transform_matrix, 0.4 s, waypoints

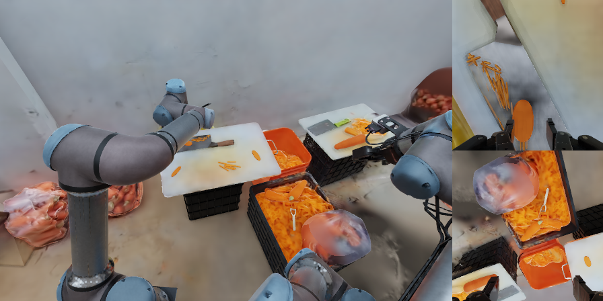R 374 -362 786, 47 3 -88, 1 100 4, 88. L 701 286 507, 6 -1 -100, -97 22 -6, 42. Camera -112 73 1326, 67 1 -74, 5 -100 3
right matrix: -0.884 0.010 0.467 0.374 0.028 0.999 0.031 -0.362 -0.466 0.040 -0.884 0.786; gripper: 0.088
left matrix: -0.222 -0.973 0.064 0.701 -0.975 0.222 -0.007 0.286 -0.008 -0.064 -0.998 0.507; gripper: 0.042

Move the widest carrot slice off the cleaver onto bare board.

left matrix: -0.214 -0.975 0.058 0.714 -0.977 0.214 -0.010 0.287 -0.003 -0.059 -0.998 0.472; gripper: 0.041
